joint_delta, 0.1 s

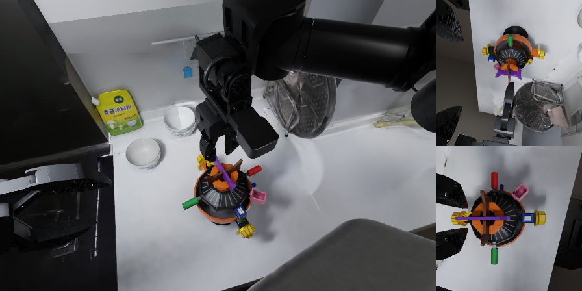R joints -119 -17 107 -76 -21 -48 86, 432 -2 287, 1 1 -100, -24 97 0, 31. L joints -155 98 -131 -117 -148 45 71, 322 210 404, 18 -80 -58, 21 -55 81, 92. Camera 143 81 766, 54 -15 -83, -26 -97 0

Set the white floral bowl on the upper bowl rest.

R507504490507500521499501
